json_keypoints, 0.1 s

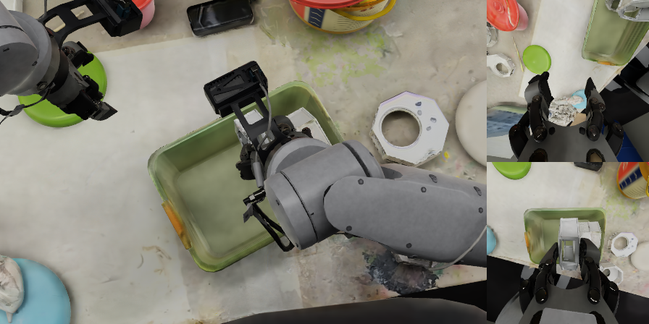R 418 -21 221, 47 19 -86, 41 -91 2, 38. L 485 192 279, 14 -21 -97, -82 -57 1, 62. Camera 188 24 1027, 25 -2 -97, -8 -100 0
{"right": {"points": [361.1, -42.9, 324.0, 406.0, 5.7, 219.8, 429.3, -46.9, 221.2]}, "left": {"points": [468.8, 217.0, 395.3, 451.8, 169.0, 279.2, 518.8, 215.8, 278.8]}}

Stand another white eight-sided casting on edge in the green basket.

{"right": {"points": [357.5, -35.6, 289.1, 411.1, -7.6, 184.9, 419.2, -25.9, 186.1]}, "left": {"points": [468.8, 217.0, 395.2, 451.5, 168.8, 279.1, 519.0, 216.0, 278.7]}}
